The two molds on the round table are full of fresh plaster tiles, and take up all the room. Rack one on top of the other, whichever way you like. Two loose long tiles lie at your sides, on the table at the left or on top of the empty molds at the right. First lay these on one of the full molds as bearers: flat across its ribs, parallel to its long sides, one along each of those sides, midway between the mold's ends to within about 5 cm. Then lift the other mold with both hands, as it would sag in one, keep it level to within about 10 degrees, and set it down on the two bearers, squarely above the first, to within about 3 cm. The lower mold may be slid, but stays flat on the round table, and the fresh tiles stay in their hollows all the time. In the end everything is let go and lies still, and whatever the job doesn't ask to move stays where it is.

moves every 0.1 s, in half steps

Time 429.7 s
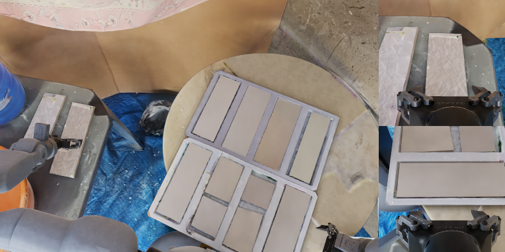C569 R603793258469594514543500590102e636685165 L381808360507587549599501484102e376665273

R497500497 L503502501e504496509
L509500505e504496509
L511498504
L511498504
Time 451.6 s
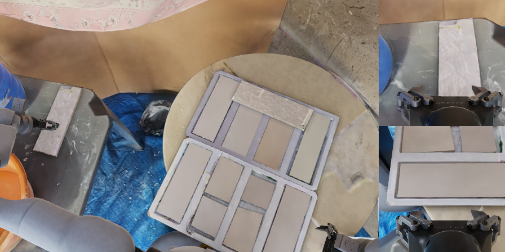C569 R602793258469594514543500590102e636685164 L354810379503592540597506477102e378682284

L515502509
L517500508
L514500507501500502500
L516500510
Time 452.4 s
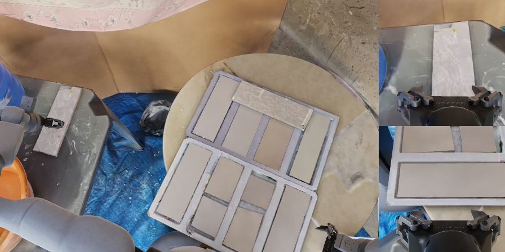C569 R602793258469594514543500590102e636685164 L359811381501591540597509477102e378682285

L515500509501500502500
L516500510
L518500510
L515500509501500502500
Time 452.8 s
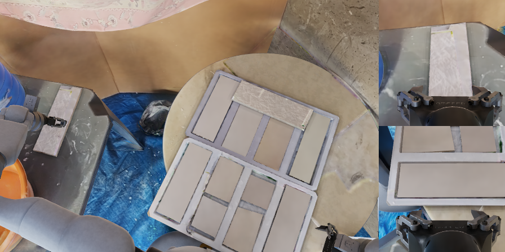C569 R602793258469594514543500590102e636685164 L361811383499591541597511477102e378682285

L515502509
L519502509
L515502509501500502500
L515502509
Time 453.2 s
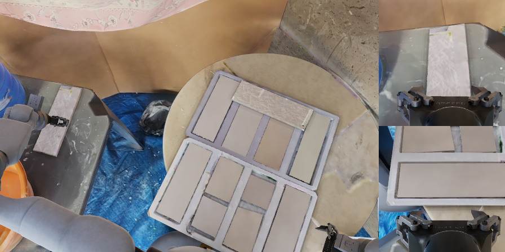C569 R602793258469594514543500590102e636685164 L363812384498591541597512478102e379683286

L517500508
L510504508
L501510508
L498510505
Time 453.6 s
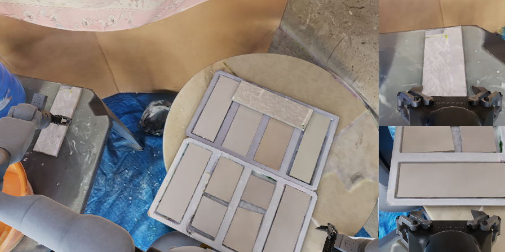C569 R602793258469594514543500590102e636685164 L365813386498591541597512477102e380683288

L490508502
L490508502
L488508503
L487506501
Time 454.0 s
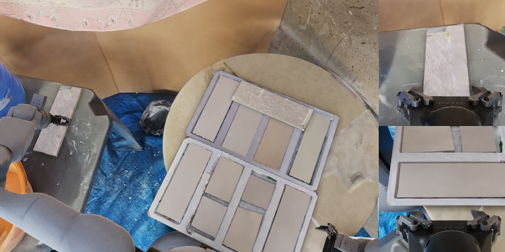C569 R602793258469594514543500590102e636685164 L363815386498591541597512477102e381684290

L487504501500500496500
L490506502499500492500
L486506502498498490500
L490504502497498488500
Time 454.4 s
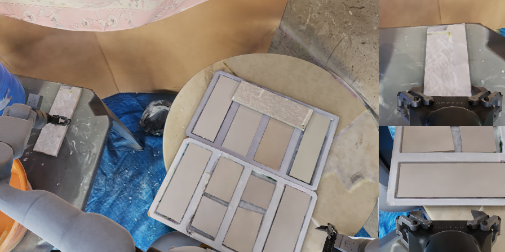C569 R602793258469594514543500590102e636685164 L363816386505592540597504478102e382685293

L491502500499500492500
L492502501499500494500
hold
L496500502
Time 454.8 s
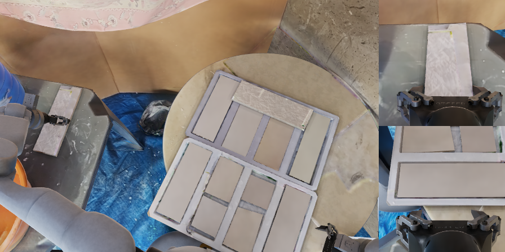C569 R602793258469594514543500590102e636685164 L363817386509592539597500478102e384686295

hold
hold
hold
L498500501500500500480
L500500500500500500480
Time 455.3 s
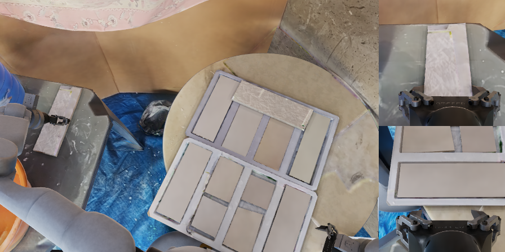C569 R602793258469594514543500590102e636685164 L363817386509592539597500477098e384686295

L496498500501500502484
L496498500501500502486
L496500500500500500486
L496500500498500501486
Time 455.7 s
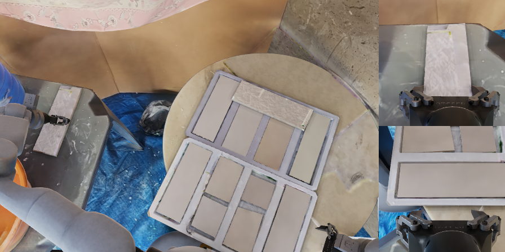C569 R602793258469594514543500590102e636685164 L363817386509592539597500477097e383686295

L496490500
L497480499
L515460500502508499490
L536446501503516497490
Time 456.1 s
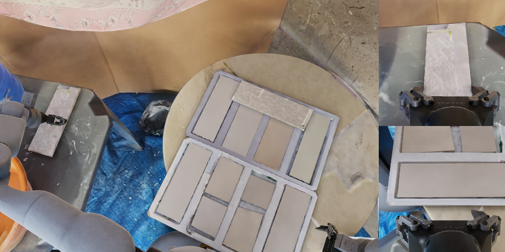C569 R602793258469594514543500590102e636685164 L362812385508592537596503473097e381684291

L564436500502528495490
L579432495502538495490
L592430496501546493490
L593430493501548493490
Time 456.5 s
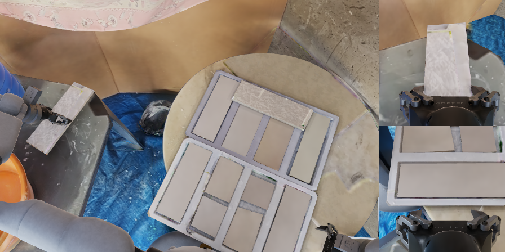C569 R602793258469594514543500590102e636685164 L375800382519593533585501447097e377682282

L598432493502548495490
L601436490503548497490
L619450486502544495490
L632462482502538495490
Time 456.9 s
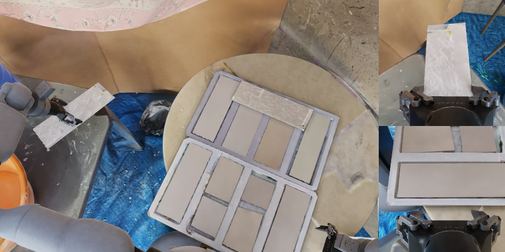C569 R602793258469594514543500590102e636685164 L393790379528592526565501424097e376682278

L649480474500536496490e502486504
L660488471500534496490e506486513
L663496468498534496490
L664496465498534496490
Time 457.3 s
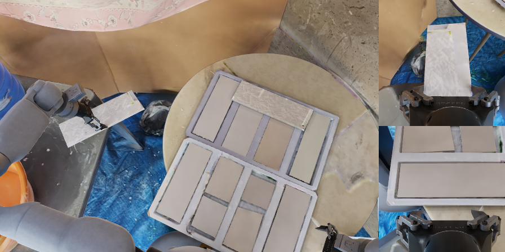C569 R602793258469594514543500590102e636685164 L422789374534592519546501411097e376680280

L661494467499532498490
L662494466501532497490
L663492468500534496490
L660492465498534496490
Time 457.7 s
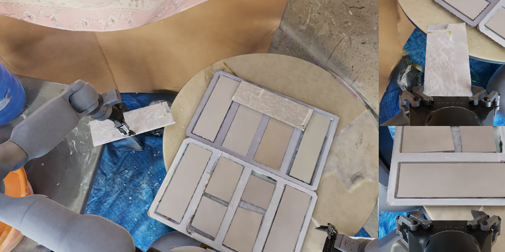C569 R602793258469594514543500590102e636685164 L451789367537592511526500404097e380683289

L658490466499532498490
L658492466501532497490
L657492464500532496490
L655492465499532498490
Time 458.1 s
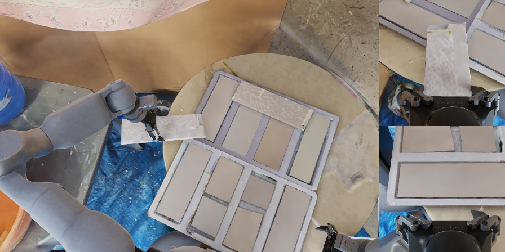C569 R602793258469594514543500590102e636685164 L481789361539592502505500400097e389689303

L653492466499532498490e567550575
L655490465498532496490e577554573
L651492465498530496490
L648494468499530498490
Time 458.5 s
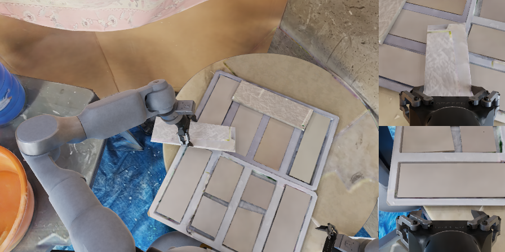C569 R602793258469594514543500590102e636685164 L511789354539592494483500401097e406697317

L648492468499530498490
L645496467500530500490
L639498472500528500490
L634502472497524499490
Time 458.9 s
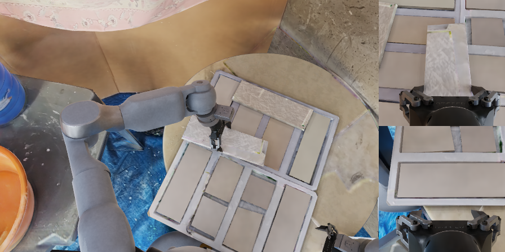C569 R602793258469594514543500590102e636685164 L540789348537592486463501407097e429702329

L619510477497516499490
L607516480500510500490
L586524485
L570530486
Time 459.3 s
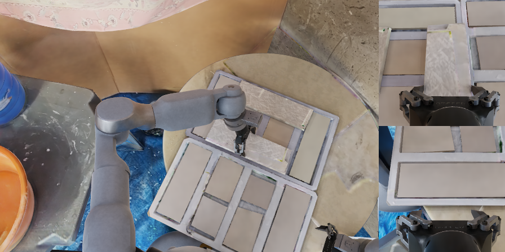C569 R602793258469594514543500590102e636685164 L561793344536592484457501410097e448705334

L542532490
L525530493e529500502
L512520497e517490503
L504510498
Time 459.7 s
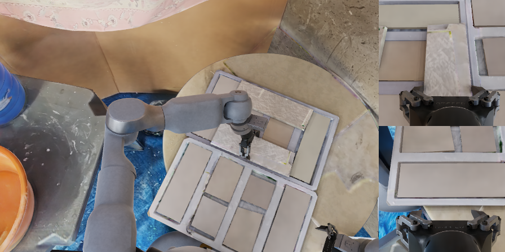C569 R602793258469594514543500590102e636685164 L565799343536592484457501410097e453706334

L504500498
L505496496
L506496493
L506496493
L506496493
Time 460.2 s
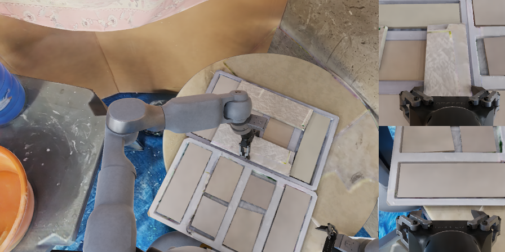C569 R602793258469594514543500590102e636685164 L565799344536592484457501410097e454706334

L504496494
L501496497
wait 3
L503500501
L503502501
L503506501500500500509
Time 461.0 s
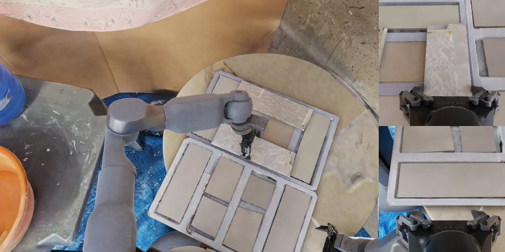C569 R602793258469594514543500590102e636685164 L565799343536592483457501410097e454706334

L501510502
L501510502500500500514e506486504
L499510503500500500505e507482506
L495506504
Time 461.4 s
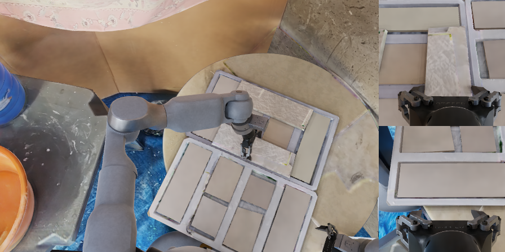C569 R602793258469594514543500590102e636685164 L566799343537591483457501410101e455704334

L493510503
L495498502
L495486502
L476472495e476466506
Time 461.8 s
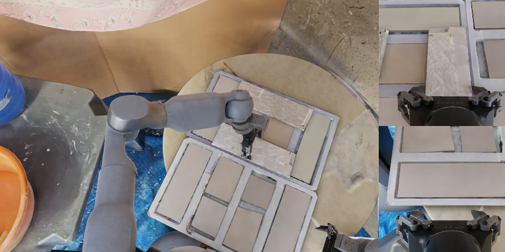C569 R602793258469594514543500590102e636685164 L566797343537591483457501410102e453702335

L458466490499498498500e451460504
L420476483498500495500
L395486471495502494500
L376494464494500492500
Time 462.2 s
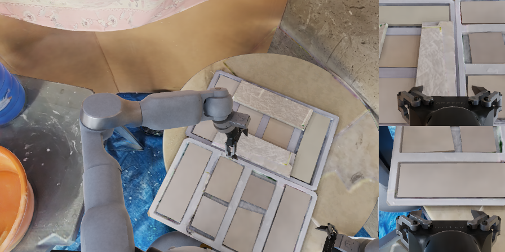C569 R602793258469594514543500590102e636685164 L550792341541589482458501409102e435697332

L379494456494502492500
L374496454494502492500
L377494457494502492500
L373498457494500492500
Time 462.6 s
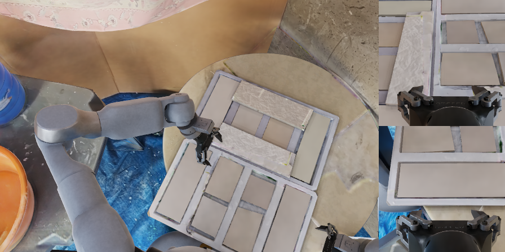C569 R602793258469594514543500590102e636685164 L525789335547585479458501409102e410693321

L375496458493500490500
L373496457493500490500
L374496460494500492500
L380500462495500494500
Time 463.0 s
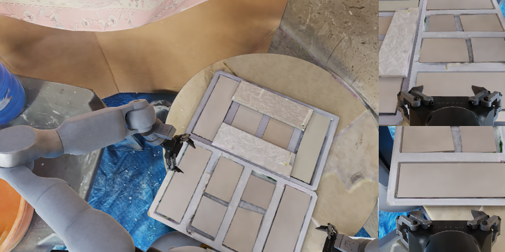C569 R602793258469594514543500590102e636685164 L500788328554581476458501409102e390688304

L388504465496500495500
L403512469
L413520473
L423522476
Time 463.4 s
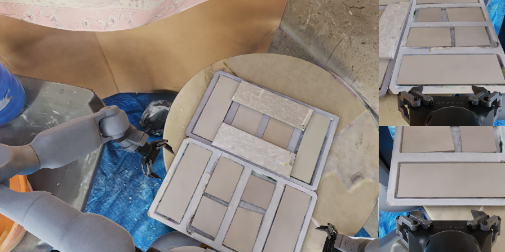C569 R602793258469594514543500590102e636685164 L482789323555579475457501410102e381684291

L426522477
L444518484
L459516488
L480510494
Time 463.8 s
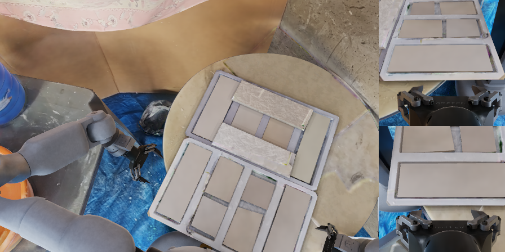C569 R602793258469594514543500590102e636685164 L473792320555579475457501410102e378682285

L488506497
L495504498
L495504498
L495504498
L495504498
L497504497
hold
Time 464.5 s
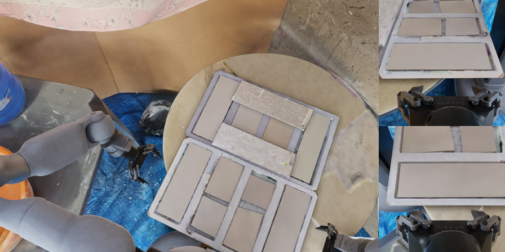C569 R602793258469594514543500590102e636685164 L472792320555580475458500409102e378682285

hold
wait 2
R498506501 L500506500
R497512499 L502512499
R495514498 L503510497
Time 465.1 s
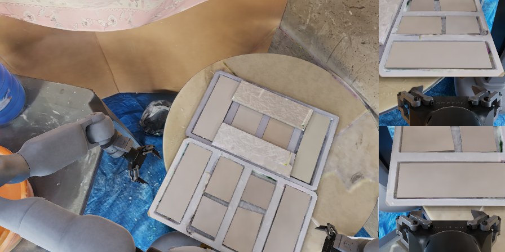C569 R602794258469594515543500590102e636685165 L471794320555580475458500409102e378682285

R497516497 L505510498
R497516499 L505512498
R497516499 L505514498
R496516500 L505514496
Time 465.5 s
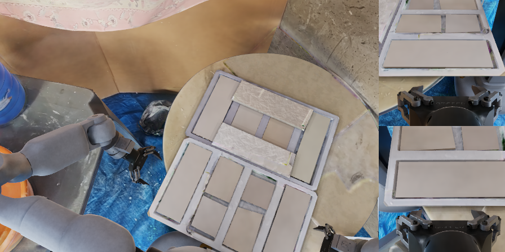C569 R602797258469594515543500590102e637686166 L472796319555580475458500409102e379682286

R496518500 L505514498
R497516497 L504514498
R497516499 L504514498
R497516499 L505514496
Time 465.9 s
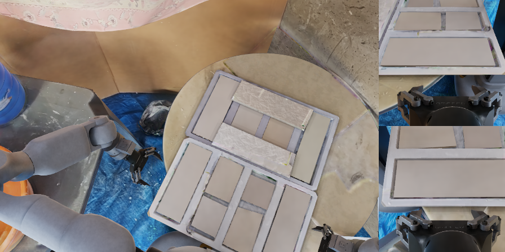C569 R601800258469594515543500590102e637687167 L472799319555580475458500409102e380683288

R496518500 L507514497
R497518499 L505512498
R497516499 L505512498
R497516499 L505512498
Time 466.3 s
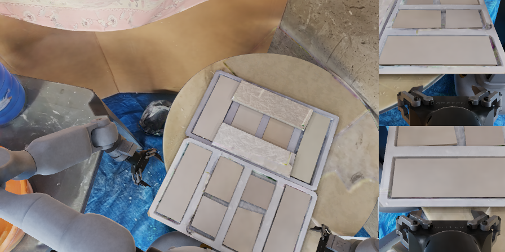C569 R601803258469594515543500590102e638688168 L473802319555580475458500409102e380684290

R496516500 L507512497
R496516500 L505512498
R497514499 L505510498
R496514500 L504510498
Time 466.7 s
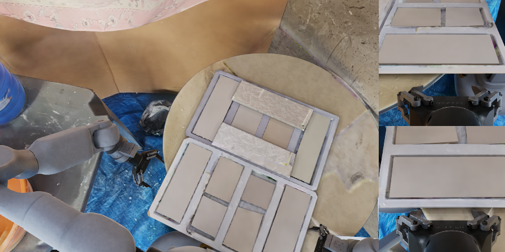C569 R600805258469594515543500590102e638689169 L473804318555580475458500409102e381684291

R496516502 L505510498
R496510500 L504508498
R499508498 L504504498
R499508498 L502504499
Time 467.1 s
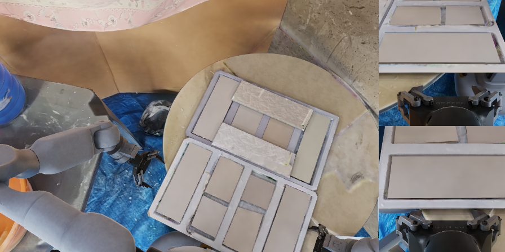C569 R600806259469594515543500590103e638690170 L474805318555580475458500409102e382685292

R499508498 L504502498
R499506498
R500500500 L500500500
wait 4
R496500502502500505500
R490498502504500509500
R485498505507500516500
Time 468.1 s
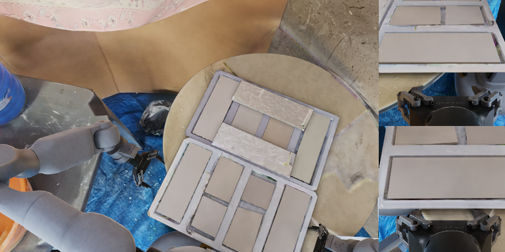C569 R599806259465592516543500590103e638689170 L474805318555580475458500409102e382685292

R475496509510500522500 L504500498
R474498510511500524500 L505500498
R475498509511500524500 L505500498
R475498509510500522500 L507498497
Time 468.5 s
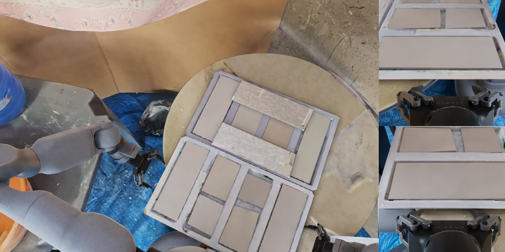C569 R595806261451584523543501590103e638689169 L474805318555580475458500409102e382685292

R474498512509500520500 L509498496
R468492512508498514500 L518492492
R468486512506496508500 L524488489499502498500
R462480513504494505500 L532482483500504496500
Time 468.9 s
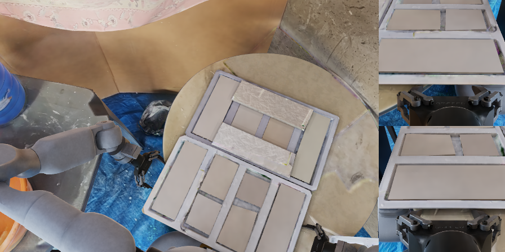C569 R593806261447581525543501590103e638690170 L475805318553581475458500409102e382685292

R452474515504492505500 L542476477500506496500
R447466513505492506500 L544468471499506494500
R442458513506492508500 L547458468499506492500
R442454513507492510500 L548456470498506490500
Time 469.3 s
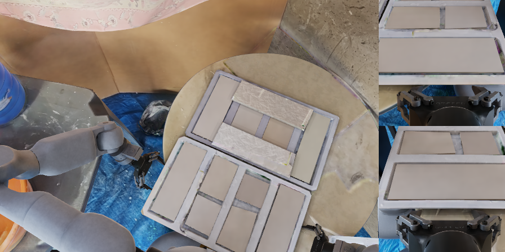C569 R593805261449583523543501590103e638689169 L474804317550583476458499409102e381684291

R446452516509492509500 L550454475499506487500
R444460517509492511500 L548460476498506486500
R443466515508492512500 L548466476496506486500
R444470517508492512500 L548470476497506488500
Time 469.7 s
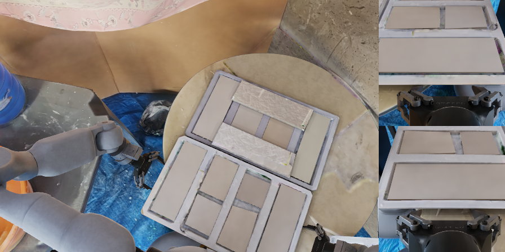C569 R593803260449583524543501590103e638688168 L474803316550583476458499409102e380684290

R444470517508492512500 L549470478499506487500
R444470517508492512500 L549470478499506487500
R444470517508492512500 L549470478499506487500
R444470517508492512500 L549470478499506487500
R444470517508492512500 L549470478499506487500
R446464516508492512500 L547464479499506487500
R447458518508492512500 L547458479499506487500
R451444518508492512500 L545446484499506487500
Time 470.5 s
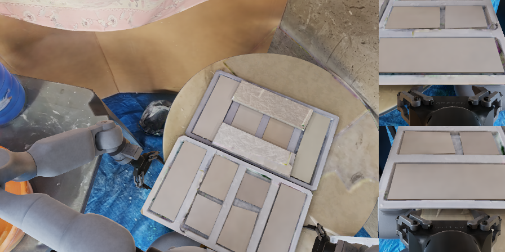C569 R593801261448582524543501590103e637688168 L474801316550583476458499409102e380683289

R455436518508492512500 L544436486496506486500
R467432528509492509500 L550430499499508487500
R474432540508492507500 L553430511499506487500
R485438559508492507500 L562438531500506489500
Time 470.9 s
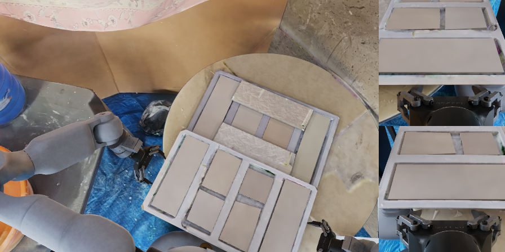C569 R595793264448582523543502590103e637687167 L476792320551582475457499410102e380683289

R492446574509492509500 L566448545500506489500
R499458590508492507500 L574458561500506489500
R502464596508492507500 L575464565500506489500
R503468604508492507500 L580470571500504491500
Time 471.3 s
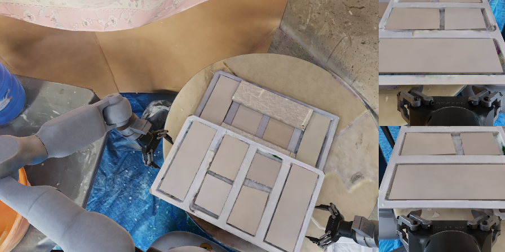C569 R602790278447582523542502591103e640692177 L484789335552582475457499410102e386687299

R505472608508492507500 L583472577500504491500
R506474611508492507500 L586472579500504491500
R505472612510492507500e507548584 L586472579500504489500e562536564
R505472612510492507500e503548584 L586470579500504489500e565538561
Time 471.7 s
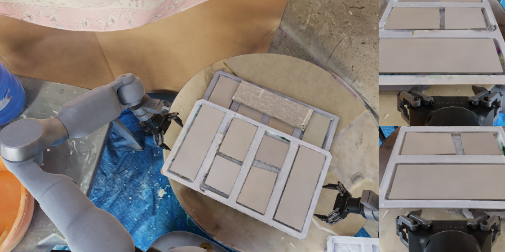C569 R612789296448582523542501591103e643699192 L493789352551582475457499410102e397691311

R502474611509494509500 L588472579500504489500
R500476607508492507500 L587474577500506491500
R503472613510492507500 L591470580501506488500
R503470613510492507500 L592468577503504488500
